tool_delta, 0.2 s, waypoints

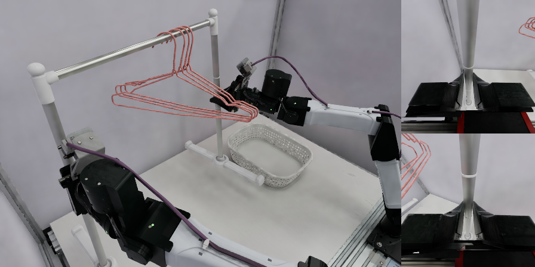R 49 446 773, -89 -7 45, 45 -3 89, 19. L -258 418 382, -72 5 69, 69 6 72, 19. Camera 829, 0 61 79, 100 0 0

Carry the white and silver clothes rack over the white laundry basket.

R530502496500510498481 L530501496501510501481
